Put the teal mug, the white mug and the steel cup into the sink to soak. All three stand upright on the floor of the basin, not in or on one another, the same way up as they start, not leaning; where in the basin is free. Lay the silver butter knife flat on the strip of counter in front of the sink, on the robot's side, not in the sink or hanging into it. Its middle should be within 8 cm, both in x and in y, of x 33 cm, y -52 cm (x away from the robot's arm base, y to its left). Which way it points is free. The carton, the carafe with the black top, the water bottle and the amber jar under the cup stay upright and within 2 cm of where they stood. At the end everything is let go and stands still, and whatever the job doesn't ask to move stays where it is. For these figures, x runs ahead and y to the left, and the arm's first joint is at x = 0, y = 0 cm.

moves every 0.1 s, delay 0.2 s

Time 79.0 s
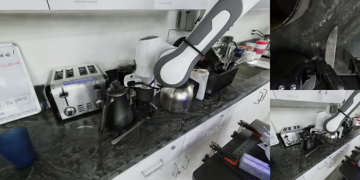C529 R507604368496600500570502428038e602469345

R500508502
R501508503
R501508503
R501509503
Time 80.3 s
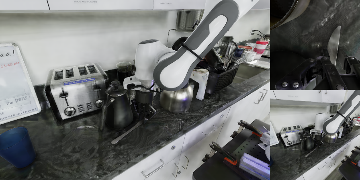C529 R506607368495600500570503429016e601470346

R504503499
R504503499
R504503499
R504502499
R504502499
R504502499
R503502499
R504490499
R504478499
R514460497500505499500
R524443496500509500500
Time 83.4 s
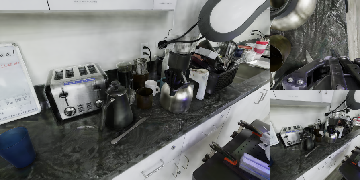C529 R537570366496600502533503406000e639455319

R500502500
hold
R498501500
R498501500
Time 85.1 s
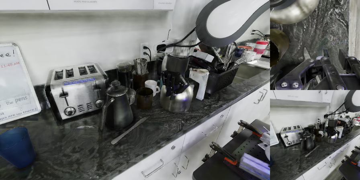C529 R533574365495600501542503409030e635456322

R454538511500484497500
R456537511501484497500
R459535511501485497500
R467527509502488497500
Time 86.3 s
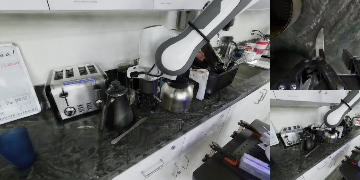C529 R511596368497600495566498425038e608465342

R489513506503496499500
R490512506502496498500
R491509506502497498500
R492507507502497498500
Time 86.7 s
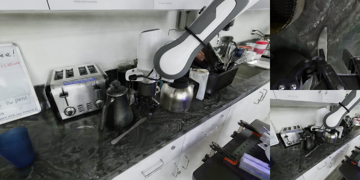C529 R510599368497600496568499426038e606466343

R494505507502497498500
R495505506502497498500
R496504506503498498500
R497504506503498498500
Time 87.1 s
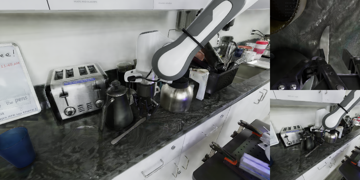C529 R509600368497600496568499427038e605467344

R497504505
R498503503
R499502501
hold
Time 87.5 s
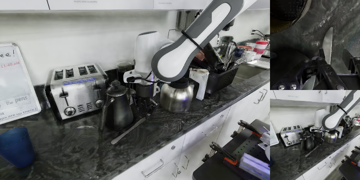C529 R508601369498600498570500429038e604468345

hold
R501498499
R501498499
R501498499
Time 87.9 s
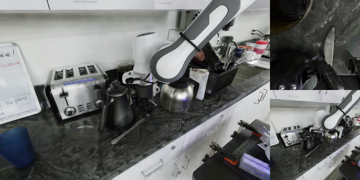C529 R507601370499600498570499428038e603469345

R501499499
R502499500
R502499500
R502499501
R502499501
R502499501
R502499500
R502499500
R502499499
R502499499
R502499499
R501502500
R501505501500499500500
R501507502
R500510502500498501500
R498512502
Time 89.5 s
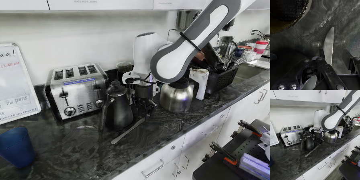C529 R508602369499600498570499428038e603469345

R497512501
R495513501
R494514501
R494516502
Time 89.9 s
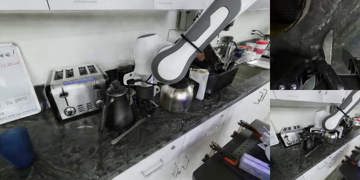C529 R509603369500600498570499429038e603469346

R493517502
R493517502
R493517502
R493517502
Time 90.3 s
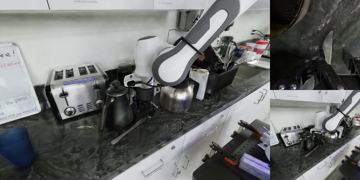C529 R509605369500600498570499429038e602469346

R494517503
R494517503
R494518503
R495519503
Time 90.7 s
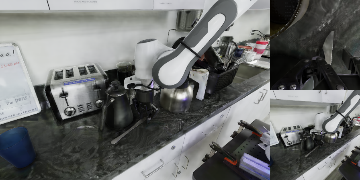C529 R509607369500600498571499429038e601470347

R495521503
R500500500500500500500
R500500500
hold
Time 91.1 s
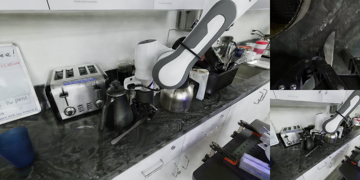C529 R509607369499600499571500430038e601470347

hold
R500500500500500500482
R500500500500500500482
R500500500500500500482
hold
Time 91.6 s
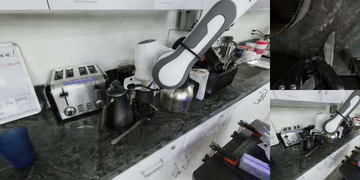C529 R508607369499600499571500430031e601470347

hold
hold
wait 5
R505503495
R509504491
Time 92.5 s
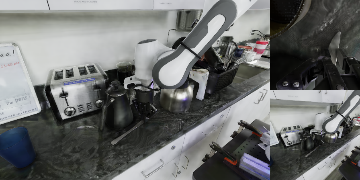C529 R508607369499600499571500430020e601470347

R517504483
R524504476
R529504472
R531504469
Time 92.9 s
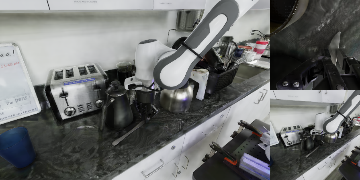C529 R510607368499600499572500430020e602469346

R526504473
R520504477
R512504483498502501513
R506504488498502501513
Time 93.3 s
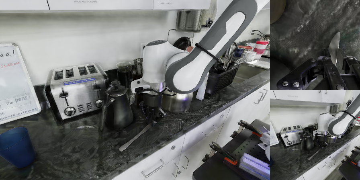C529 R517607362500600500572500431020e606466342

R503504490498502501513
R501503491498502501500
R500503491498502501500
R500503491498502501500
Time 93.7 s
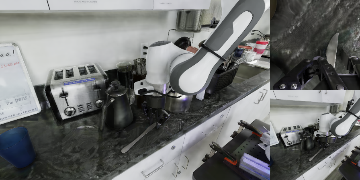C529 R519607361500600501572500431033e607465341

R500503492498502501500
R500503492498502501500
R500503492498502501500
R500503492498501501500
R500503492
R489490480499501500500
R477478468500501499500
R471476465
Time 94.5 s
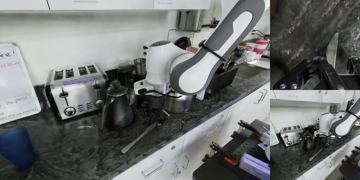C529 R519607361500600501572500430033e607465341

R469476470
R472481481
R478487490
R481491494
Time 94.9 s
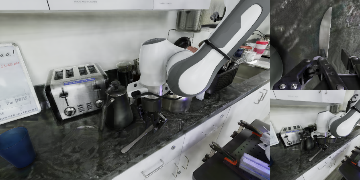C529 R513603350502600500572499430033e606465338

R483493495
R483495494
R482495494
R482496494
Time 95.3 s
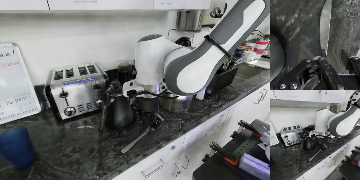C529 R511601348501600501572500430033e605465337

R482497495
R483499497
R485500499
R487501500
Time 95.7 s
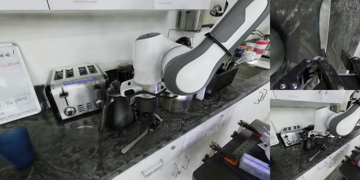C529 R509599346501600501571500430033e605465337

R488501501
R488501501
R488500501
R489500501
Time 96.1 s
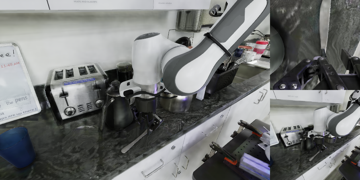C529 R508599346501600501571500430033e605465337

R492501501
R496501502
R499501503
R501500503
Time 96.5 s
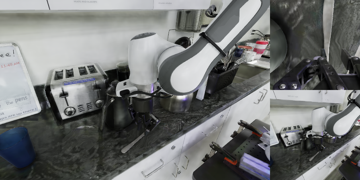C529 R505599345501600500571499430033e603466337

R502499502
R502499501
R502499500
R502499499
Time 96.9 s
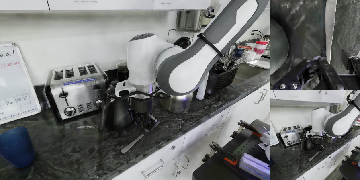C529 R505600346501600500571499430033e602467338

R502499499
R502499500
R502499500
R502499500
R502499500
R502499500
R502499500
R502499500
R502499500
R502499500
R501498501
R501498501
R501498501
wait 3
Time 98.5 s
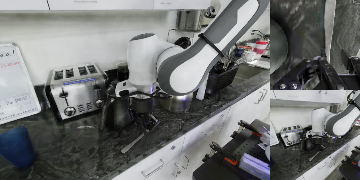C529 R505600346501600500571499430033e603467338

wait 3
R498503500
R496506500
R495508500499501501500
R494511500
R492513500
R492514500
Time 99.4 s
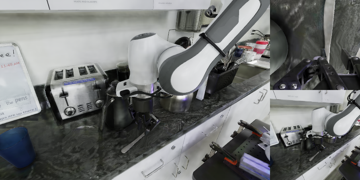C529 R506599346501600501571500430033e603467338

R491516499
R491518499
R491519499
R492519500
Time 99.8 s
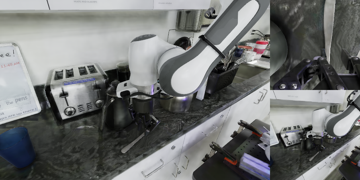C529 R506601346501600501571500429033e603467338

R492518500
R492518500
R492517499
R492517499
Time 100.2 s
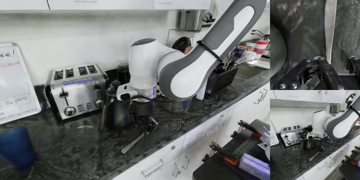C529 R506603346501600500571500429033e601468339

R492518498
R492518499
R492518498
R492518498
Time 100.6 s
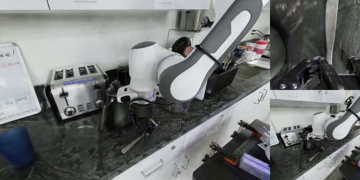C529 R506605346501600500571500429033e600469340

R492518498
R492518498
R492520498
R500500500
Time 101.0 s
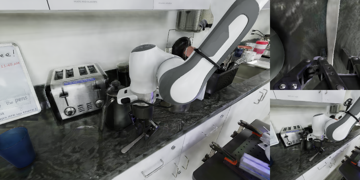C529 R505607346500600500571500429033e599469340

hold
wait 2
R500500500500500500467
R500500500500500500467
R500500500500500500467
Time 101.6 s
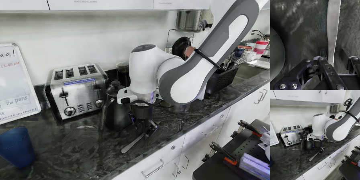C529 R505607346500600501571500429033e599469340

R501501499500500500481
R501502499500500500488
R501502498500500500488
R500502498500500500488
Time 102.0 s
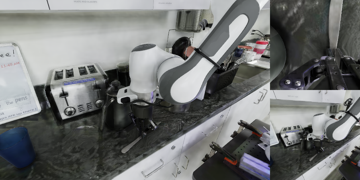C529 R505607347500600501570501429011e599469340

R500502498
R500502498
R500502498
R500502498
R501490499
R501478499
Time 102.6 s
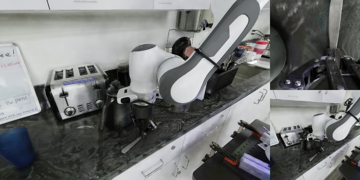C529 R505607347500600501571501429011e599469340

R511461503499506500490
R522445507499511500490
R536438514500517500490
R548437519500522500490
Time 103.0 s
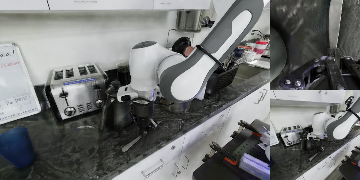C529 R506603347500600501569500427011e602467338

R556442522501526500490
R560447523501528501490
R544463516501520501490
R526476509500512501490
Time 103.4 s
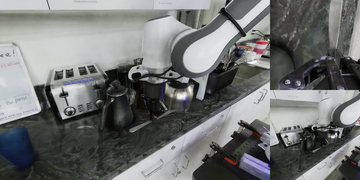C529 R518588352501600500552499415011e617460332

R511487502500506501490
R501494500499504500490
R496496500
R495495500
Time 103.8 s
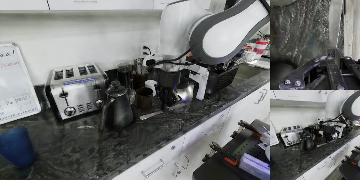C529 R528581355500600501541501409011e628456325

R494495501
R495495501
R495496500
R496498499
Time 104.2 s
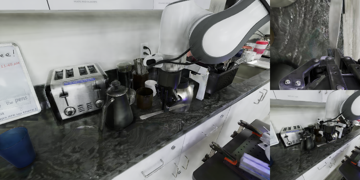C529 R528581355500600501539501408011e628456325

R498500499
hold
R500502500
R500502500
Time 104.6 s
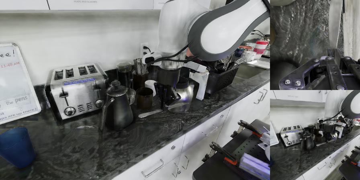C529 R527579355500600501539500408011e628456325

R500502500
R499502500
R499502500
hold
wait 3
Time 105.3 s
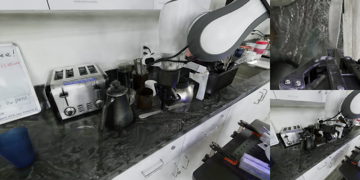C529 R527580355501600500539500408011e628456326

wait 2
R514490507500508501490
R529481513500516501490
R544472520500522501490
R556463523501525501490
R561462520502525501490
